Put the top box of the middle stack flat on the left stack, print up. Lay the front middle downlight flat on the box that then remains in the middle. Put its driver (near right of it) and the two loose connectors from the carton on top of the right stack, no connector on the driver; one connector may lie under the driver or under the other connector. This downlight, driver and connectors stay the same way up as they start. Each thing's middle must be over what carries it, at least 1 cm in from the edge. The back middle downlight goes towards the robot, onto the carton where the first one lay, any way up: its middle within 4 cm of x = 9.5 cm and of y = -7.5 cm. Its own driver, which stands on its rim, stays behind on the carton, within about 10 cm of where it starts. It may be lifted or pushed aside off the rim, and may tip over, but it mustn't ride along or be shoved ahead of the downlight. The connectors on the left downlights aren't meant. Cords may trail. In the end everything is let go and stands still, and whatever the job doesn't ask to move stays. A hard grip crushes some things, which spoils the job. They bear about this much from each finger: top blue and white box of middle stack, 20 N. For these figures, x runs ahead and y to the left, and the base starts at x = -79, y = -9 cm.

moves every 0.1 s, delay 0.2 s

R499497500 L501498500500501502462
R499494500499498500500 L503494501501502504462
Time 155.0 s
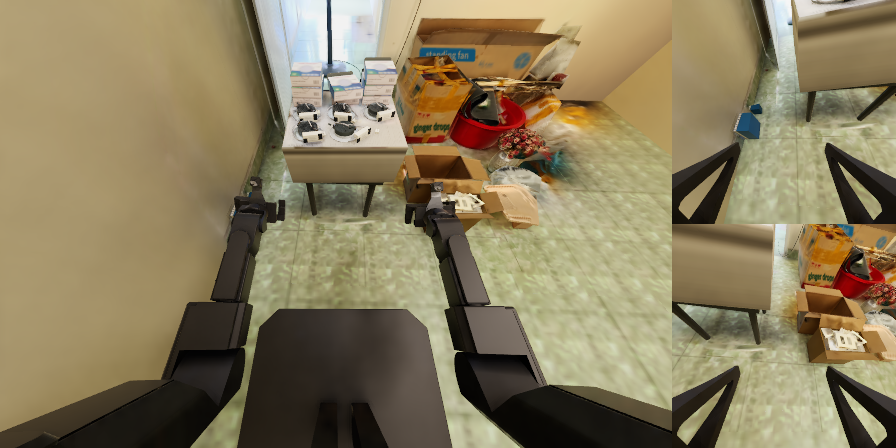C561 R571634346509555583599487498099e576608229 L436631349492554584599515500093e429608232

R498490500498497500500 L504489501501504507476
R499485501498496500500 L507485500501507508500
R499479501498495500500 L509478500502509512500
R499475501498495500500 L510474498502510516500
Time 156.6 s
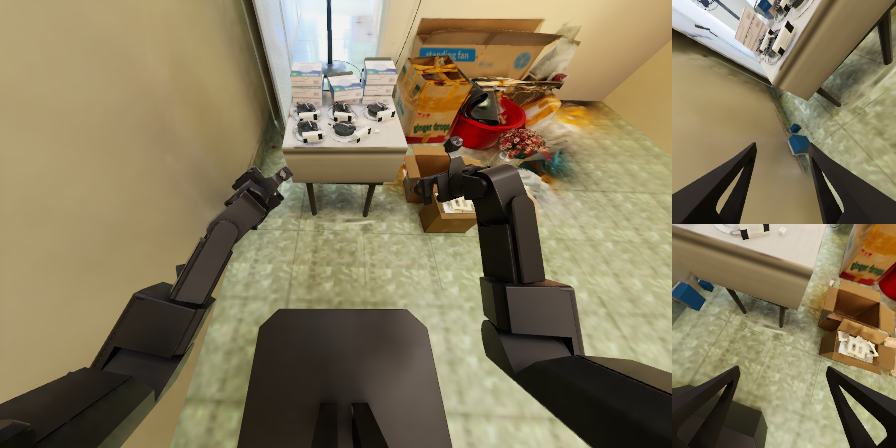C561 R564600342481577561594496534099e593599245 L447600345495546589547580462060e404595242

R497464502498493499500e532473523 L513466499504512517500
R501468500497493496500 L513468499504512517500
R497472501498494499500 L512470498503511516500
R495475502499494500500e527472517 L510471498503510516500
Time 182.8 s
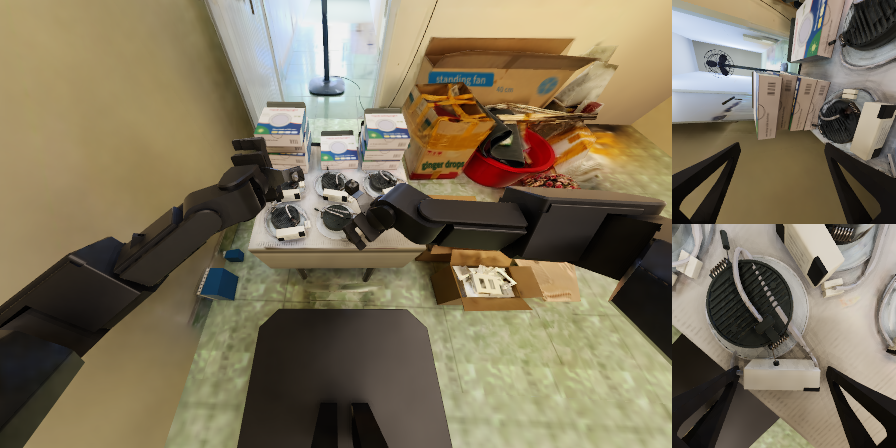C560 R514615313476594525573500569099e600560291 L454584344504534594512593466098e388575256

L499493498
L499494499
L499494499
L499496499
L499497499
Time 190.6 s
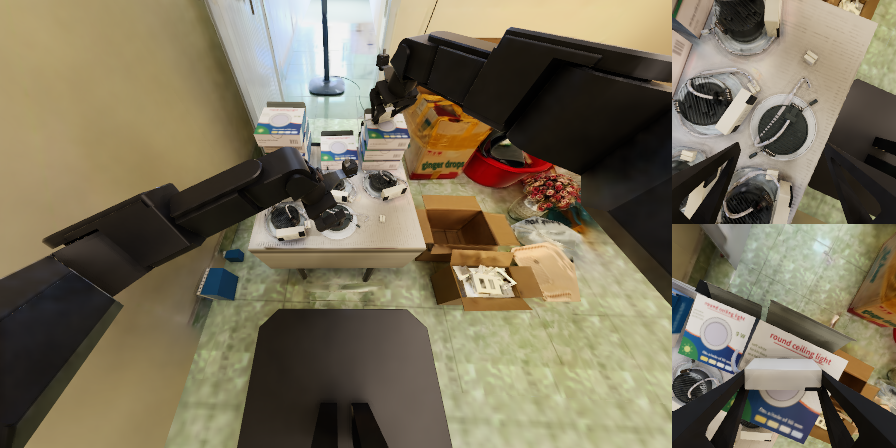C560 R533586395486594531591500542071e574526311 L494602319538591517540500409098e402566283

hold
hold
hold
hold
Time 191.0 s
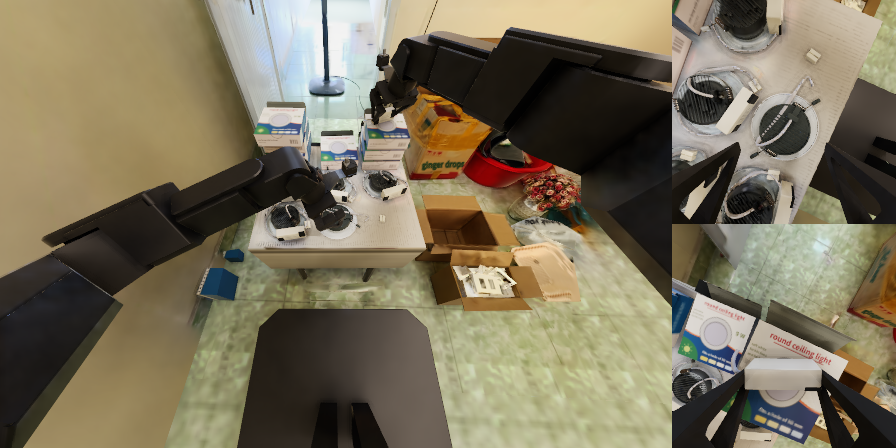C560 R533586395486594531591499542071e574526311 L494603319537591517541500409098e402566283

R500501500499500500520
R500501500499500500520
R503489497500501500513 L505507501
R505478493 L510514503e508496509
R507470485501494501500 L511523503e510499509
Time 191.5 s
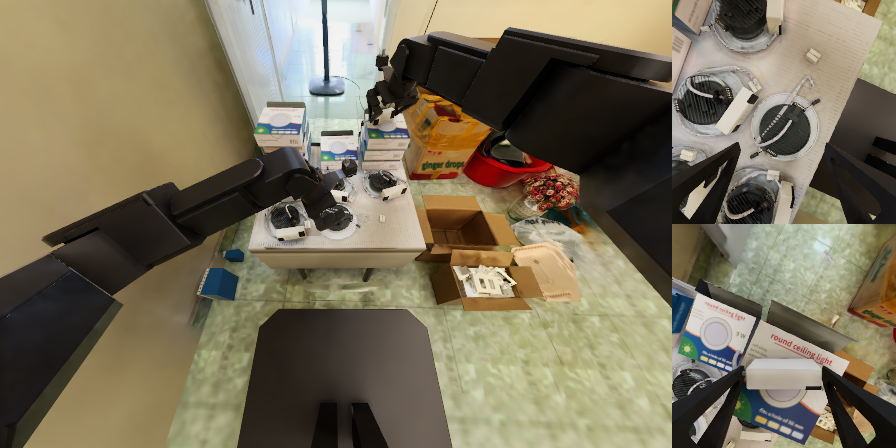C560 R533586395487594530591499541088e576525311 L494603320537591517541500409098e403566284

R515465482502491501500 L511524502
R521472480502487500500 L509523500
R517482479501485500500 L506520497
R512490483500489500500 L504517495
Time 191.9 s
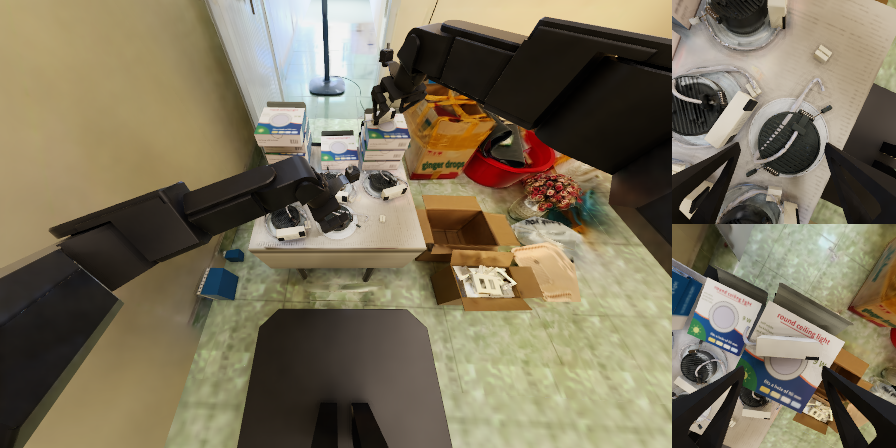C560 R537579387484595528585499552089e584523308 L497610322537591518542501409098e405565286

R511491487500491500500 L504509496
R510492488501492501500 L504504497
R512492490501494500500 L505503497
R512493492500495500500 L505503497
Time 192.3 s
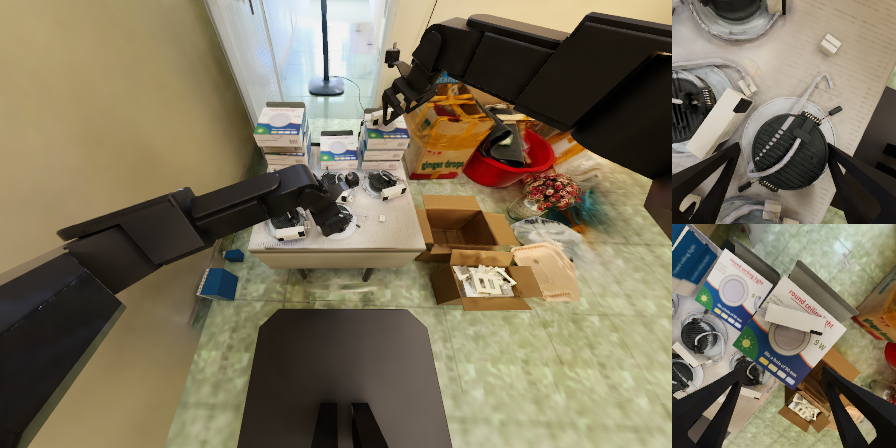C560 R539578380481595524576499565089e592522305 L496614322537591517542501409098e405567285

R509494494500496500500 L505503497
R508494496 L505502496
R509494496501498500500 L504502496
R509495495501496500500 L502501498
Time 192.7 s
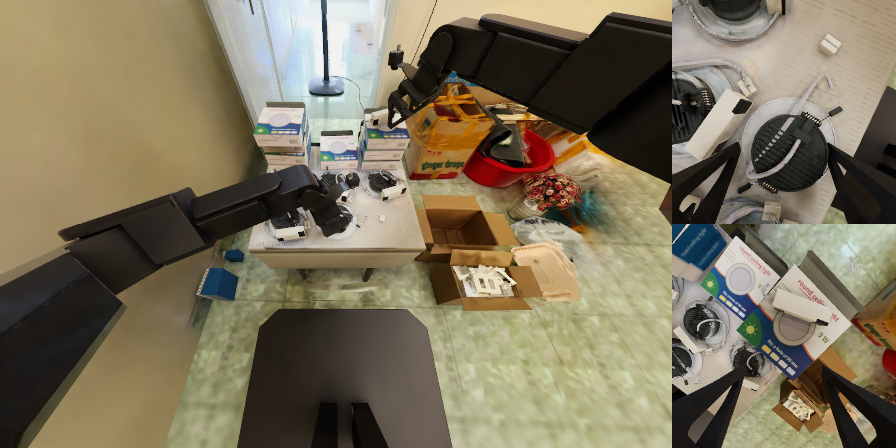C560 R541578377479595522572500570089e596522303 L497615321537591517541500409098e406567285

R510495494500496500500e509490495
R510495496e507489496 Le500496503
R510492500 Le500496503
R506490502
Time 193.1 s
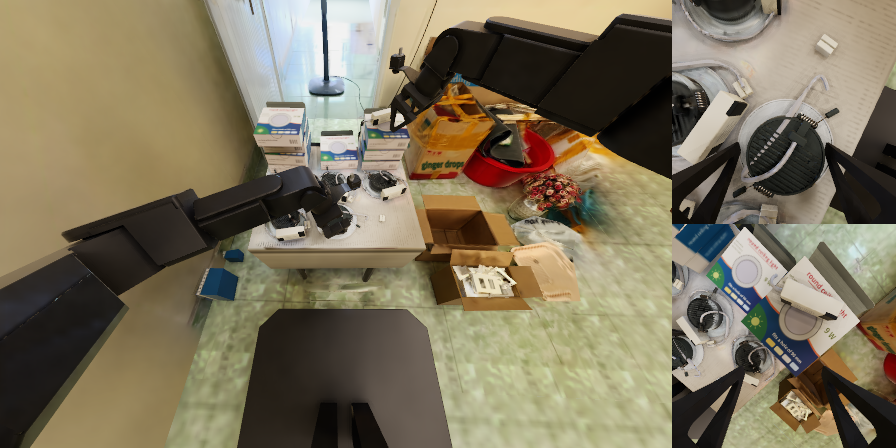C560 R543579375478596520569500573089e598521302 L498615321537591517541500409098e406568285

R504491502 L500496502
R505492502 L500497502
R505493502 L499498502
R503497501
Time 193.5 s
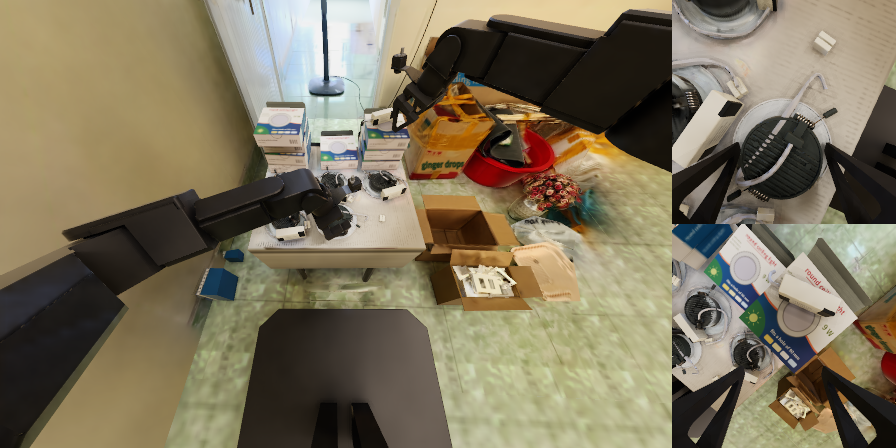C560 R544577375478595521569500573089e598520302 L498615321537591517541500409098e406567286

hold
hold
hold
hold
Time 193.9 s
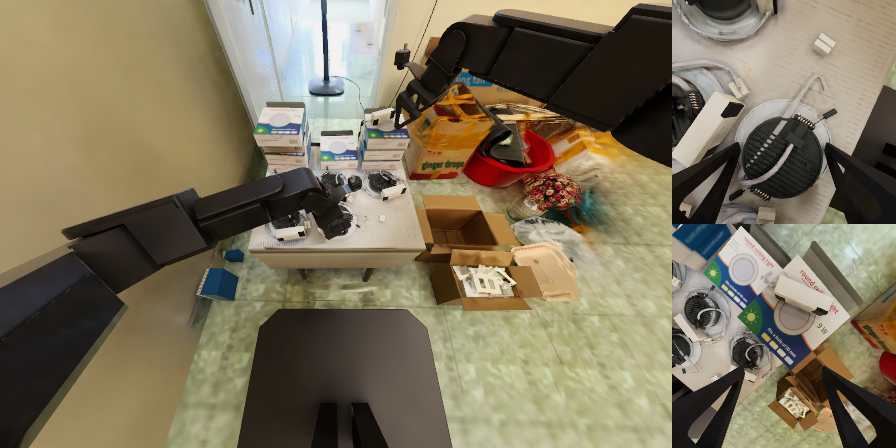C560 R544577375478595521569500572089e599519301 L498615321537591517541500409098e406567286

hold
L499500500500500500495
L499500500500500500495
L499500500500500500490
L499500500500500500490
L500500500500500500490
L500500500500500500490
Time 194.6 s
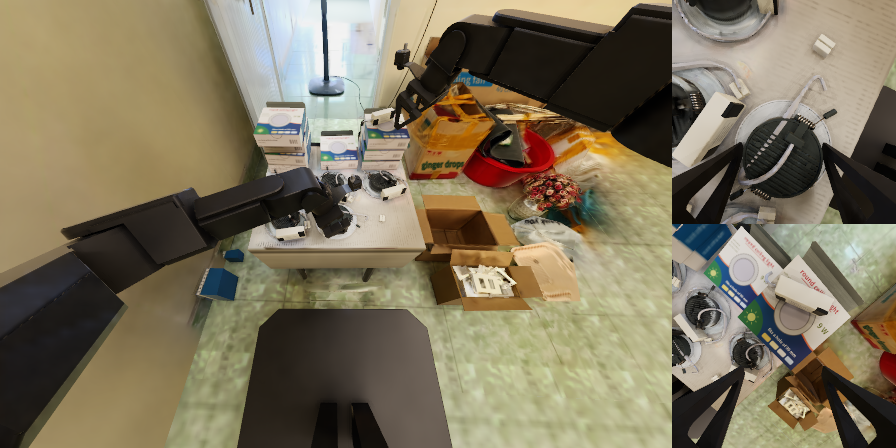C560 R544577375478595521569500572089e599519301 L498615321537591517541500409084e406567286

L500500500500500500490
L500500500500500500490
L500500500500500500490
L500500500500500500495
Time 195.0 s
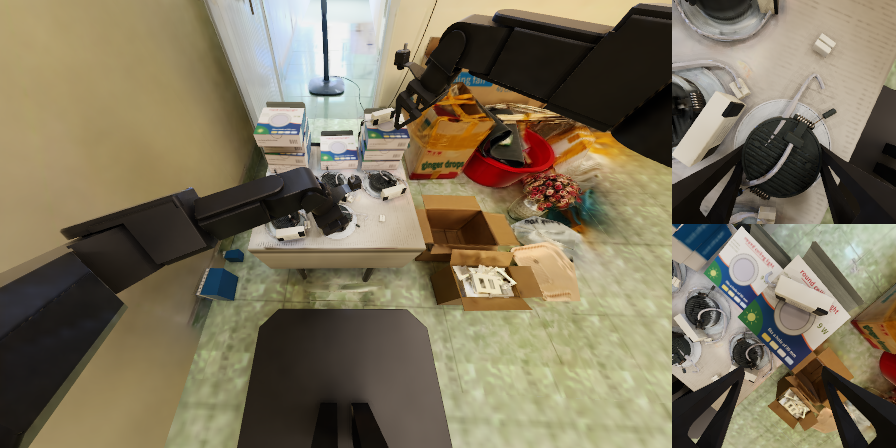C560 R544577375478595521569500572089e599519301 L498615321537591517541500409077e406567286

L500500500500500500495
L500500500500500500495
L500500500500500500505
hold
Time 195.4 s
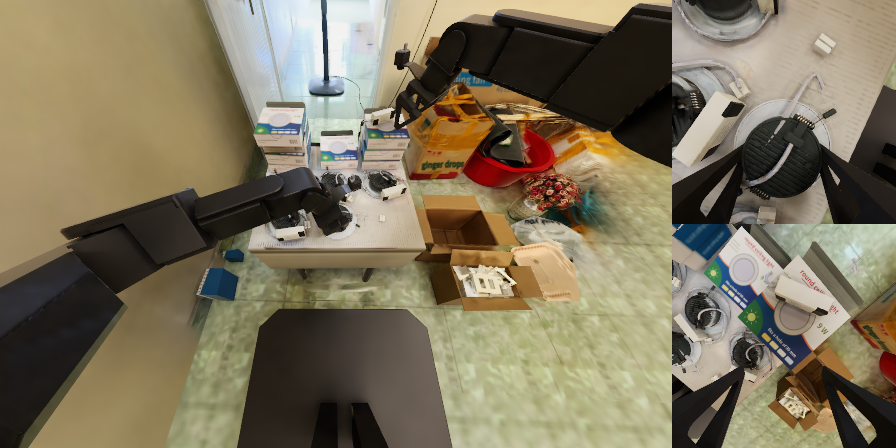C560 R544577375478595521569500572089e599519301 L498615321537591517541500409077e406566286

hold
R500500500500499500460 L500489500
R500500500500499500460 L500478501
R501500501500501500460 L502465506
R501500500500501500479 L503458512502499498500
R500500500500500500495 L503462513503498498500
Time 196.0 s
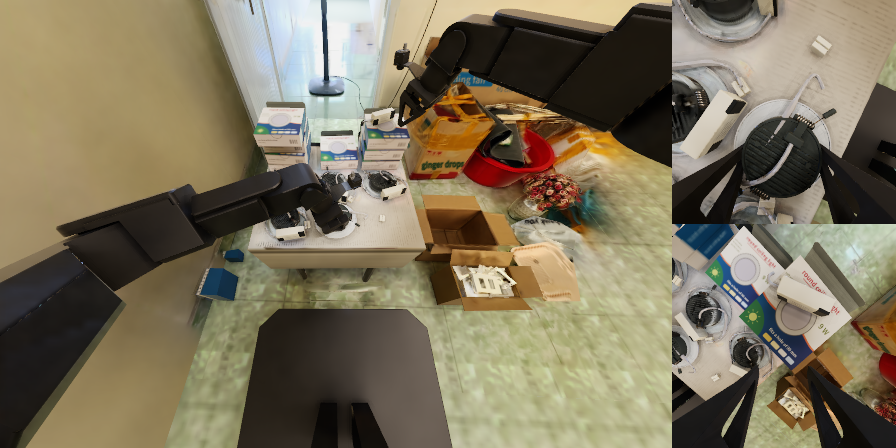C560 R544577375478595521568500573039e599519301 L497610320536592514541498409077e406564287

R500502490 L504474522503493498500
R500504481 L505484530501488498500e510488514
R499505478 L507488531501488498500e512487516
R495512472 L504491535501489501500
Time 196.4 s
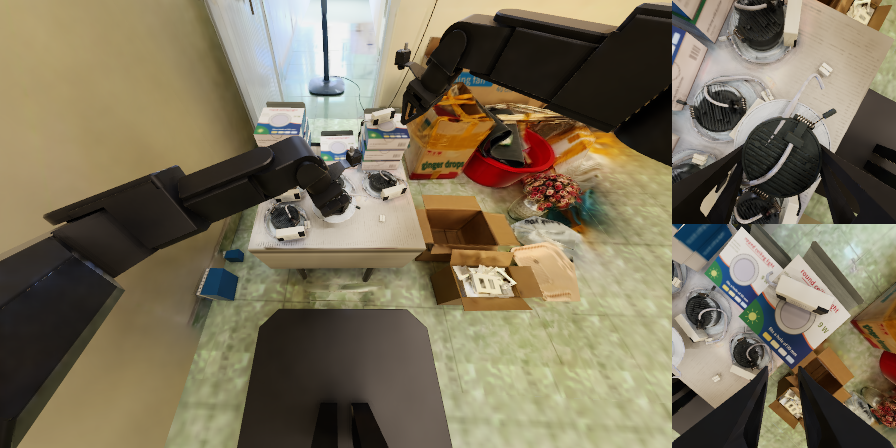C560 R545576373478595522570499572033e601519300 L496600328535592519551499414077e406560291

R494517465500497499500 L504497534499489501500
R494523457498496499500 L505497537499487500500
R495520469498497499500 L503497526500491499500
R493519474498492499500 L503495528501491499500
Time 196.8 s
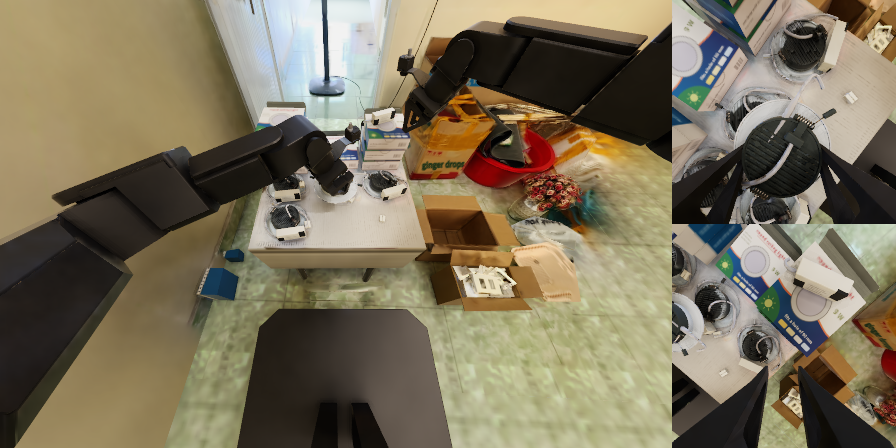C560 R544578362478595523569499572033e607520296 L497597341531592525564500423077e411556295

R492520474499488499500 L503496535501488499500e516489513
R494525470498487499500 L505493542501487499500e520487516
R494529466497487498500 L502496538501488501500
R494529466498488498500 L503503535500487500500
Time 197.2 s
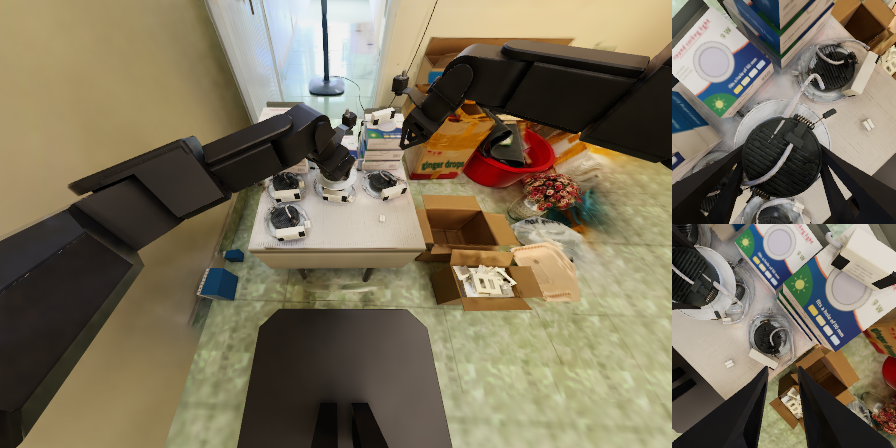C560 R541583353476595519559499581033e610522293 L497595353528591530574500433077e416554299

R491529465498488499500 L503504534500487500500
R494523473497491499500 L502499527500491500500
R494523473497491499500 L502497529501491500500
R494524472499490499500 L502498534501488499500
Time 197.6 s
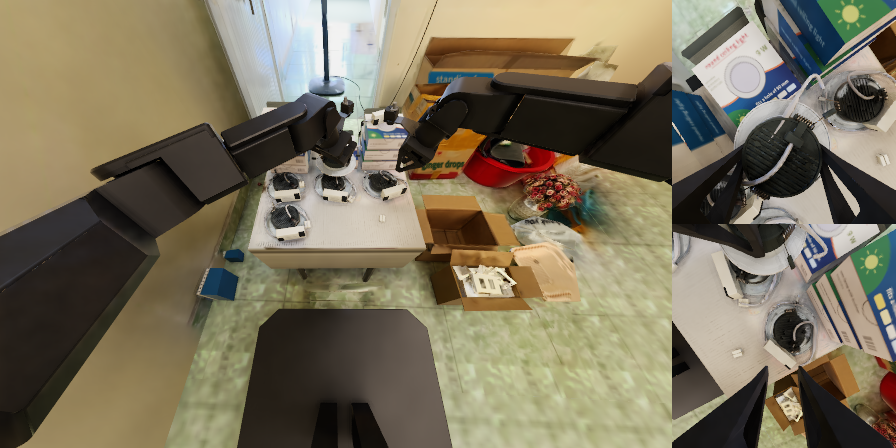C560 R538591342475596514545499589033e612525292 L497597363522592533583500445077e423552303

R492530464498488498500 L503499538501486499500
R494524471497492498500 L503498527501491499500
R494521472497492499500 L501499528500490500500
R493521473499490500500 L500501531500487500500
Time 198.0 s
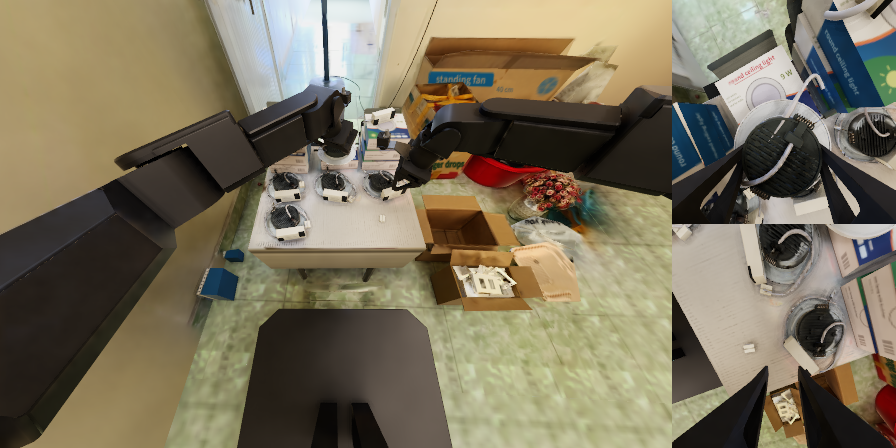C560 R536599333475596510534499594033e612528291 L498597374517592536590500457077e431550306

R494524470498490499500e501519496 L503499532500487499500
R497519478497494499500e501516497 L503499519500493499500
R496512485498496500500 L500505514500495500500
R496507490500497500500 L500509513500495500500
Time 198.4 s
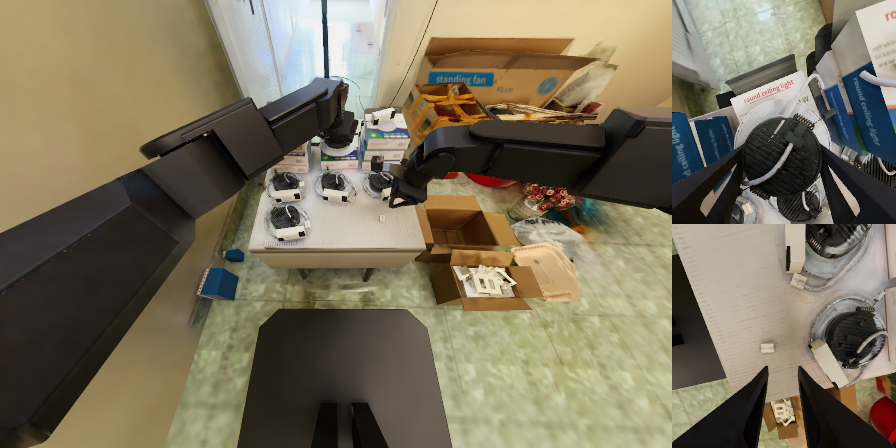C560 R534606324475597505522500598033e612532291 L498598384512592538595500470077e440548309

R495508489500496501500 L503510512500496499500
R496507490499497501500 L505507507
R499507493 L503507503
R499505495 L503508501
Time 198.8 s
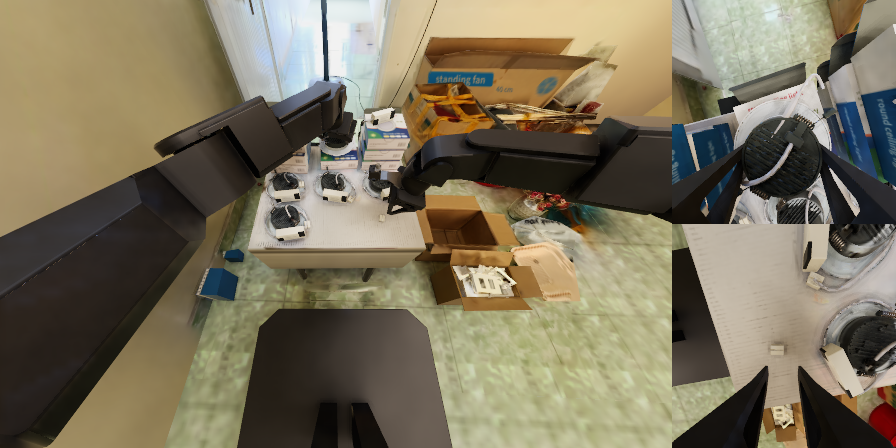C560 R533606323474596505519500598033e612533291 L497601388510591539596501473077e443547310

R499505495 L505510500
R499505495 L506510499
R499505495 L506511498
R499504496 L505510498
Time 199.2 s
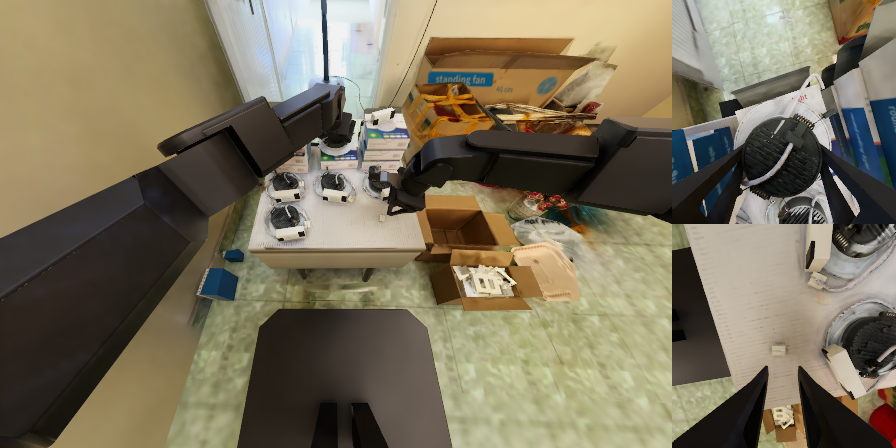C560 R533606322474596505519500598033e612534291 L496602389510591540596501474077e444548310

R500502498 L505507498
L506504498
L506503498
L506503498
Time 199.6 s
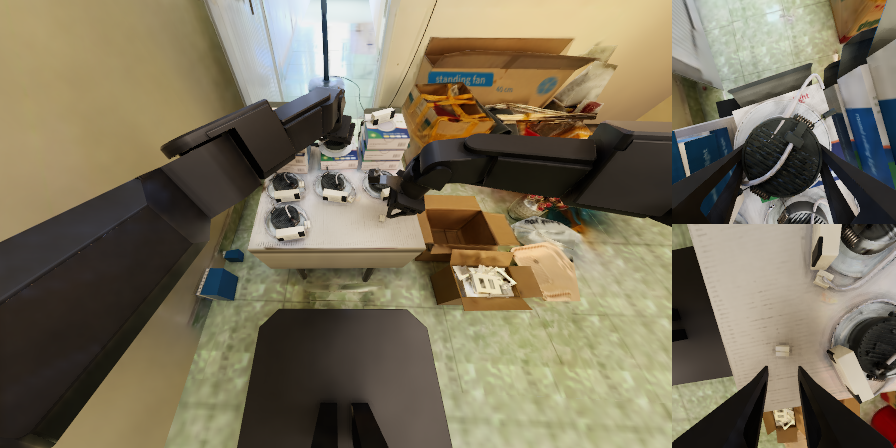C560 R533607321474597504518501598033e612534290 L496604389510591540597501474077e445548309

L506503498
L505503498
L502503499
hold
hold
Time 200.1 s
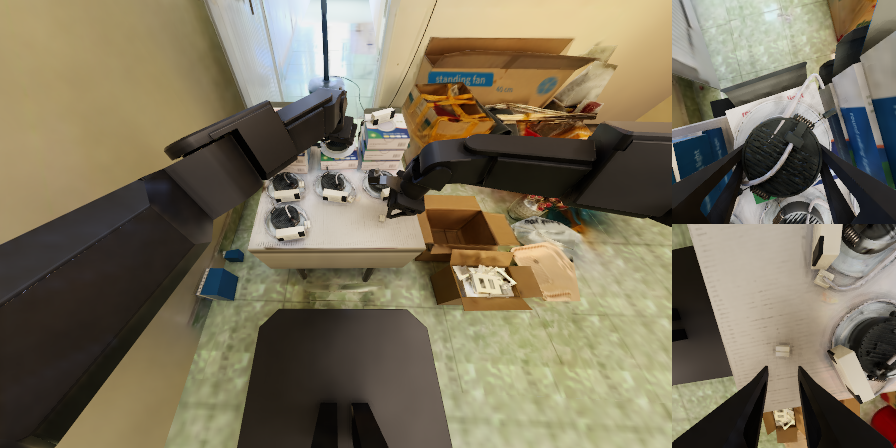C560 R533608321474597504518501598033e612534290 L498605388511591539596500474077e446549309

hold
hold
L500500500500500500518
L500500500500500501518
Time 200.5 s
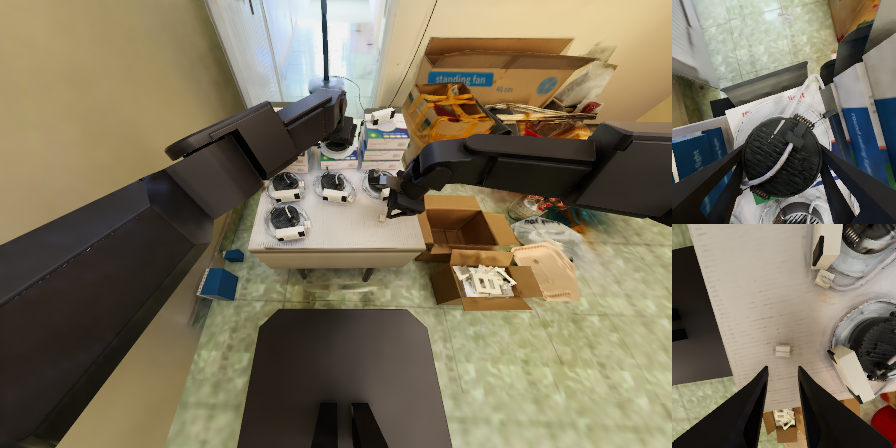C560 R533608321474597504518501598033e612534290 L498605389511591539597500474077e446549309

R496507500500502500500 L499489496500500501513
R492513500 L499479493
R490516498499501500500 L500468486
R490516500 L494464483
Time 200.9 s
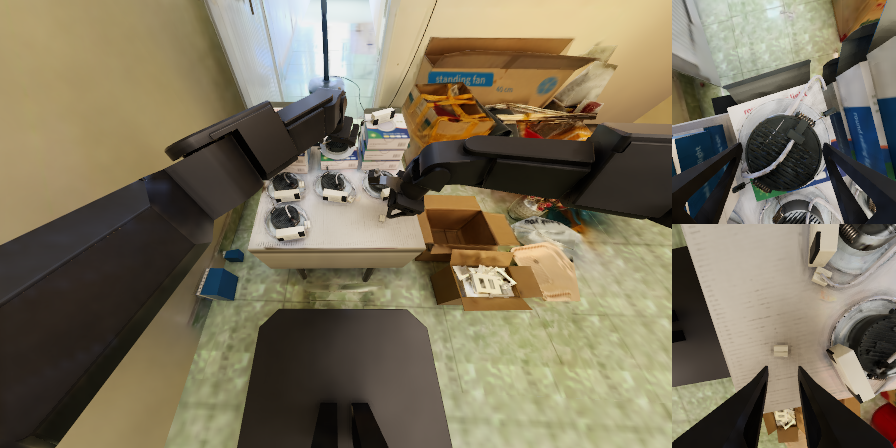C560 R533610321475597505520500598033e612536291 L498603387510592538597500475094e444549309

R492516501 L494463483503502500500
R496515501 L496473476503503500500
R497514501 L496484467502503500500
R497513501 L494492461501503500500
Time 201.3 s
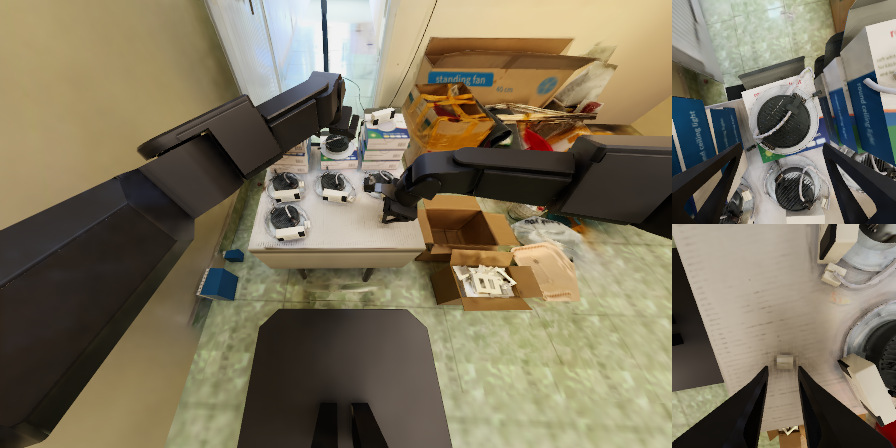C560 R531615321474597505521501598033e610539291 L495592380510592539597499477094e435548308

R497510501 L496501469500503501500
R496506501 L497501468500504501500
R496504501 L495497464e478494495
R496504501 L492497459e474491494
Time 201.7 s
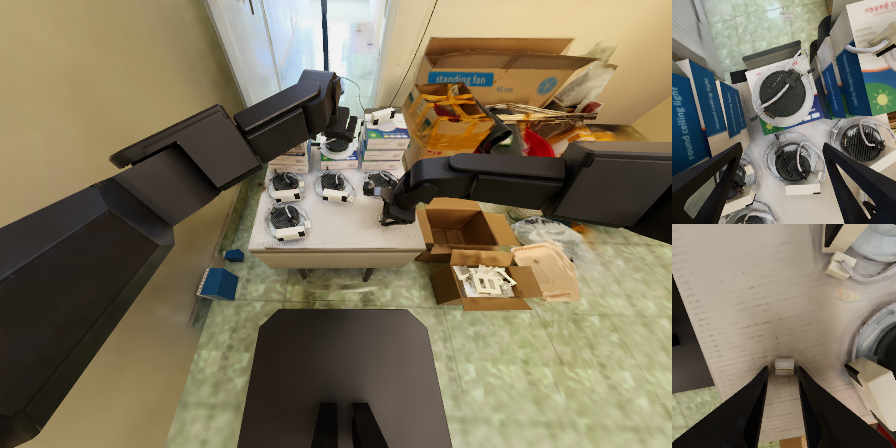C560 R531617321475597505521500598033e610540291 L494589369511591539597499476094e427549305

R496504501 L493498470501503502500
R497504501 L495492472502503501500
R497504501 L492494466
R497504501 L487496460501503501500e476484495
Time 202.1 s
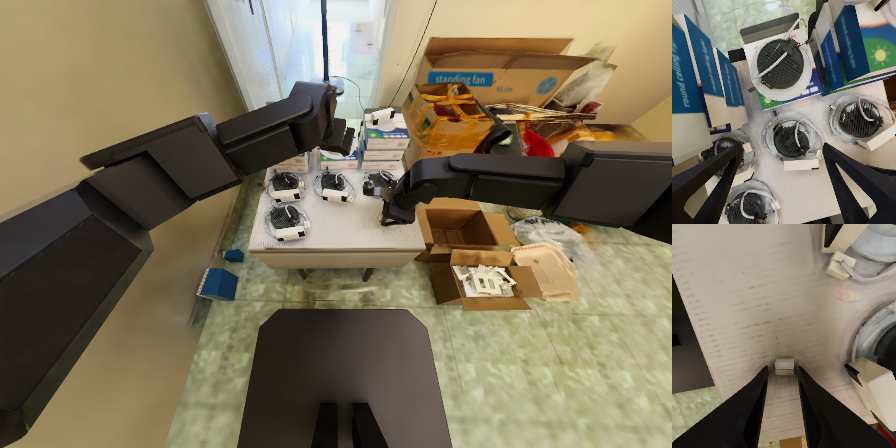C560 R531617321474597505521500598033e610540291 L491588357511591539597499476094e420547303

R497504501 L490498471500503501500e482480498
R497504501 L483494475500503503500
R497504501 L477492476499499501500
R497504501 L469496470498499502500
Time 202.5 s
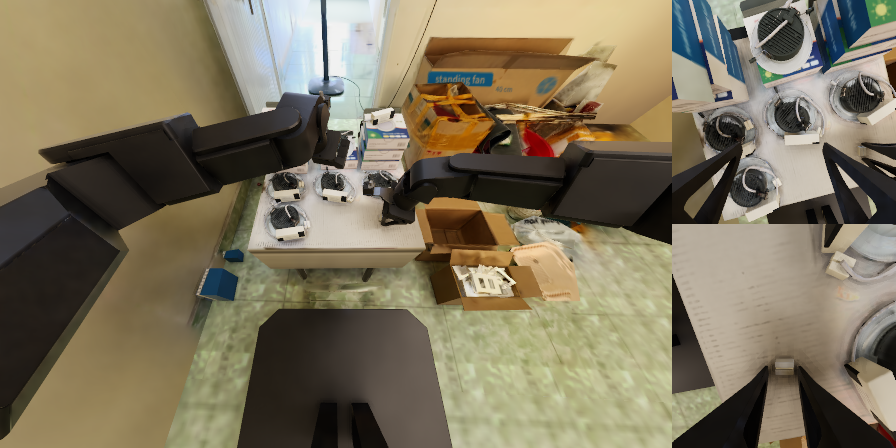C560 R531617321474597505521500598033e610540291 L487586346511591539597499476094e413544301

R497504501 L478499478e479481493
R497504501 L480498483499500502500e481479494
R497504501 L476494488499500503500
R497504501 L473496488498499501500
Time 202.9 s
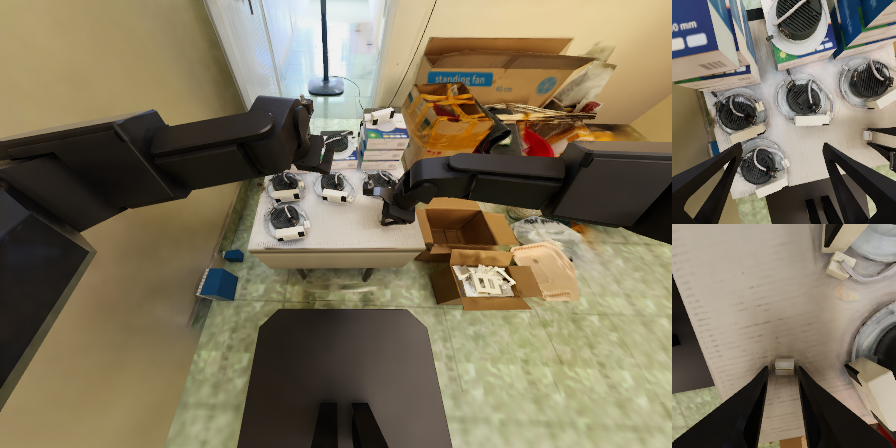C560 R531617321474597505521500598033e610540291 L478586338509593536598499479094e405540298

R497504501 L476500489498498501500
R497504501 L484499490e486487492
R497504501 L491498492e492486496
R498504501 L489496495500500502500
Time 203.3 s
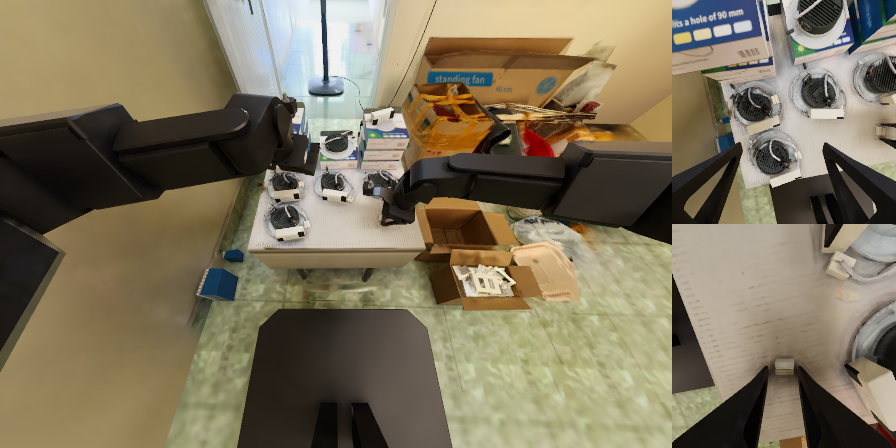C560 R531617321474597505521500598033e610540291 L470585335508594534598499481094e400535295

R497504501 L489498494
R497504501 L489501492
R497504501 L488501491
R497504501 L490501491498500501500
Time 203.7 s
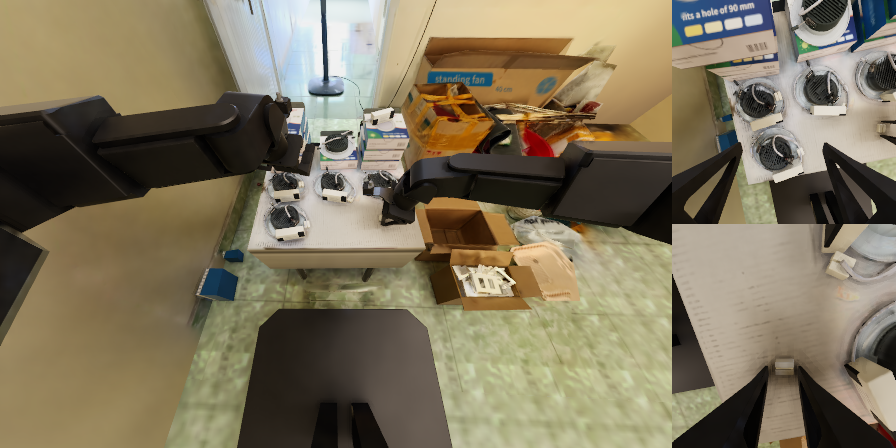C560 R531617321474597505521500598033e610540291 L467584335507593535598499482094e397533294

R497504501 L490501491e493489496
R497504501 L492500493e494489497
R497504501 L493498496
R497504501 L496500497
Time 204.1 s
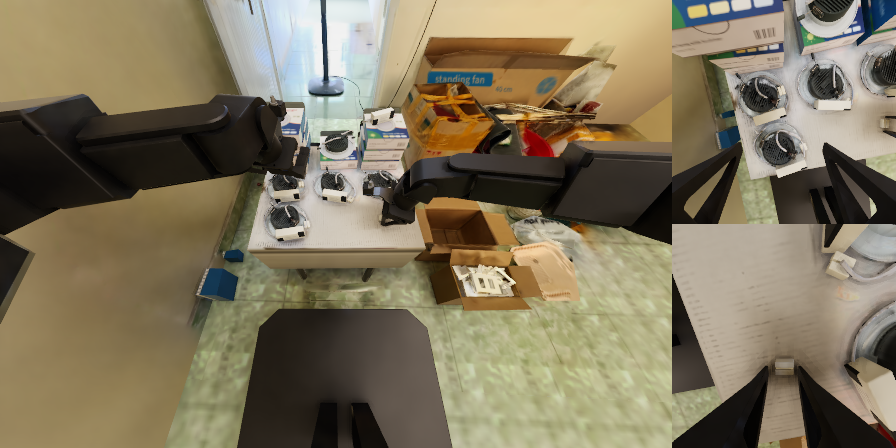C560 R531617321474597505521500598033e610540291 L465584333507594533598499482094e396532293

R497504501 L497501496
R497504501 L497501496
R497504501 L497501496
R497504501 L497500497
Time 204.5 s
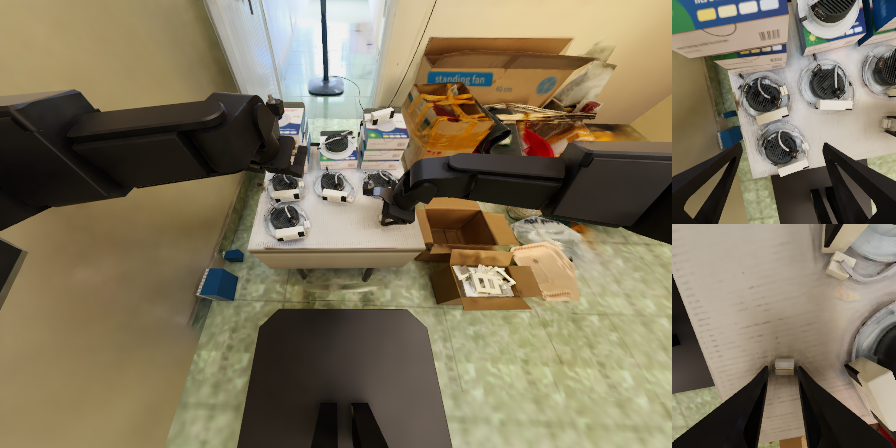C560 R531617321474597505521500598033e610540291 L465584333507594533598499482094e395531292

R497504501 L497499499
R497504501
R497504501
R497504501
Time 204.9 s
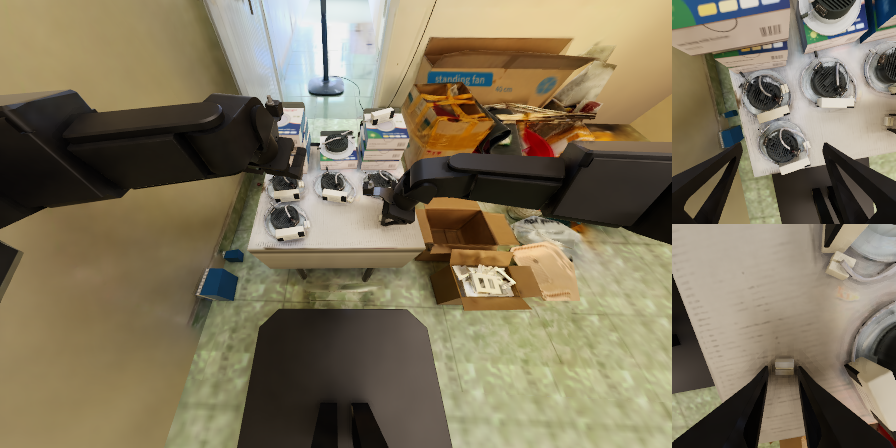C560 R531617321474597505521500598033e610540291 L464584332506594533598500482094e395530292

R498504501
R497502501500500500495
R497501501500500500495
R497501500500500500492
R497501499499500500492
R497501499499499500492
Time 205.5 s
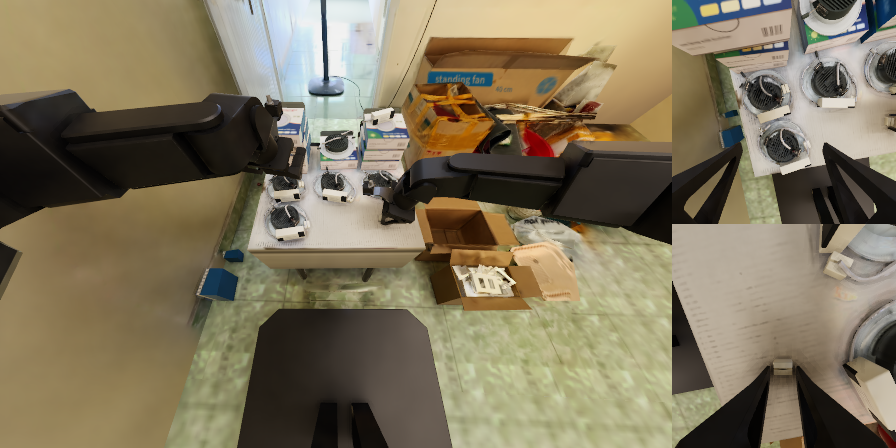C560 R531617321475597506521500598027e610540291 L464584332506594533598500482094e394530292

R497501499500499500492
R497501500500500500492
R498501499499500500492
R498501499499499500494
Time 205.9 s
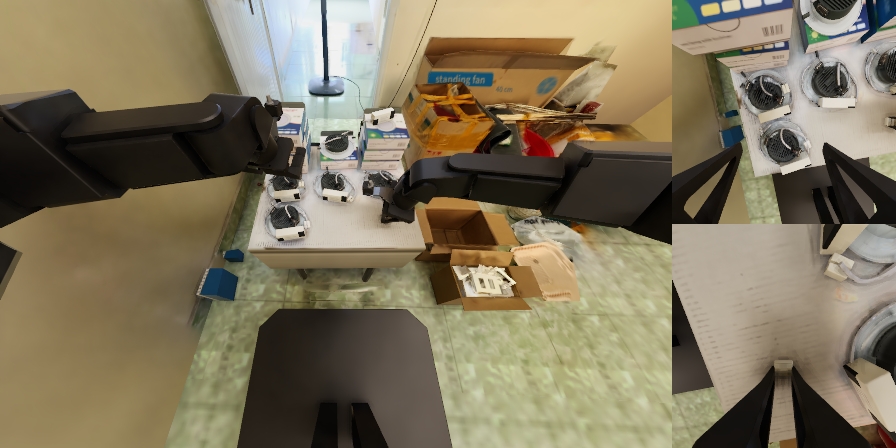C560 R531617321474597505521500598015e610540291 L464584332506594533598500482094e394530292

R498501500500499500495
R498501500500500500495
R498490500500500500506
R498478499
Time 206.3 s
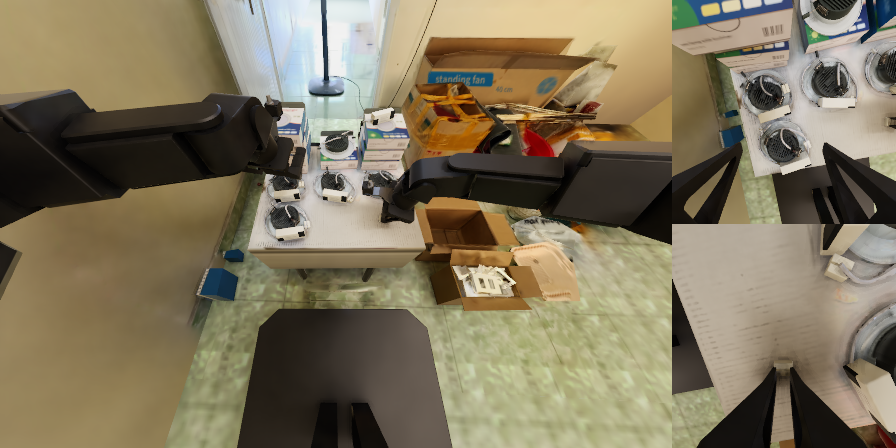C560 R531617321475597505521500598014e609539292 L464584332506594533598500482094e394530292

R499466506500501500500
R499456515502503501500
R499460520504503502500
R500466525504508502500
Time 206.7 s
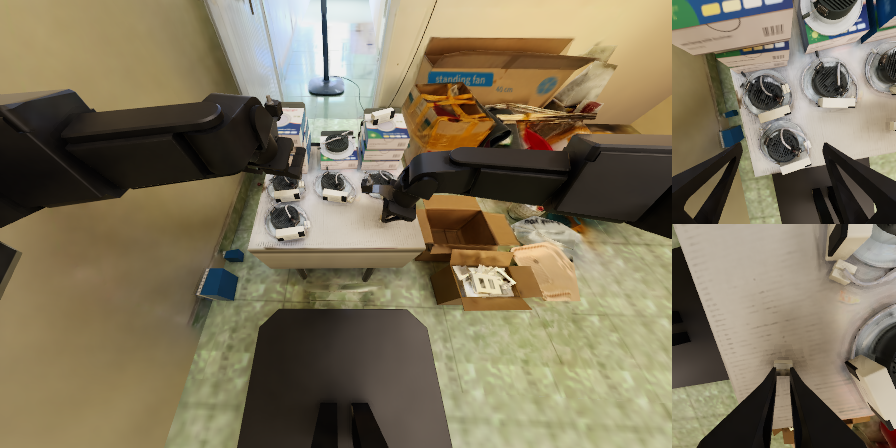C560 R530608322476597503523502597014e610537292 L464584332506594533598500482094e394530292

R503472530502514501500
R502472533503512501500
R502471537503513501500e497494503 L506503501
R499471538503513501500e493494506 L511506502499499500500
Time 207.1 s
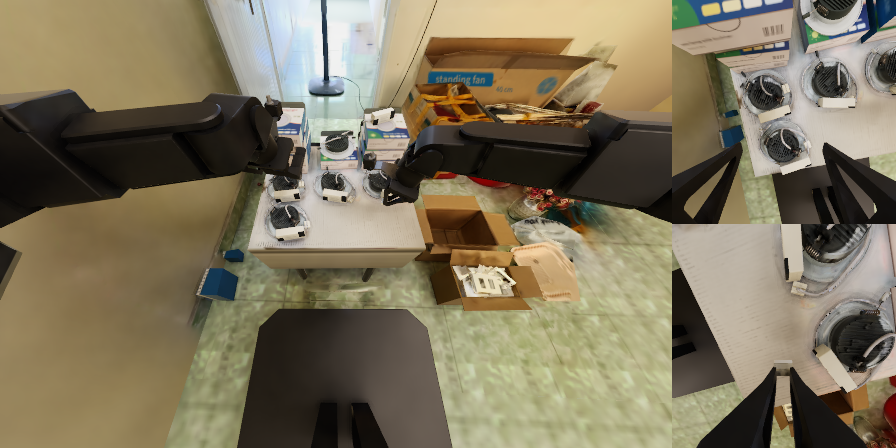C560 R531601329477597507535502594014e609533293 L464584332506594533598500482094e395530292

R496472538503513502500 L515508502
R499472538502513501500 L524513504498501500500
R500468540503514502500 L526517508498500501500
R500468540503514502500 L528520508497499501500
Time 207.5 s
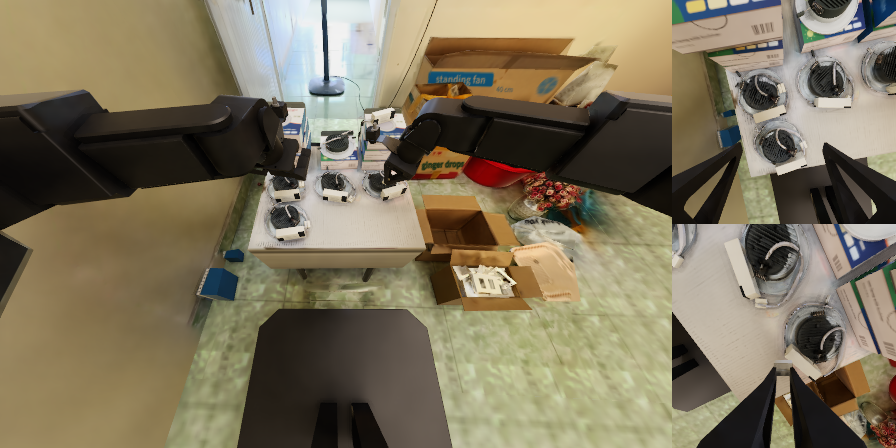C560 R531593343480597511553501585014e606531296 L469585333506594533598500482094e400532296

R500471536502513501500 L531523506496499501500
R500474535502513501500 L532524508497499501500
R499474534503514501500 L534525508497500501500
R500476538503515501500e484481511 L531523507496499501500
